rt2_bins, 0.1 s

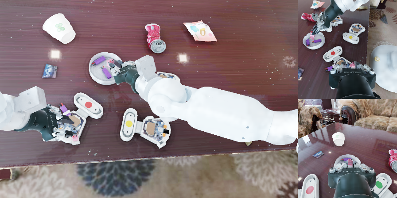R 662 119 58, 71 39 -58, 48 -88 -1, 16. L 436 239 72, 12 -56 -82, -98 -21 0, 34. Camera 156 200 866, 41 -21 -89, -10 -98 19

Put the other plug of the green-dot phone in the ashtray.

0 127 128 125 127 129 128 255 127 132 127 128 128 128 167
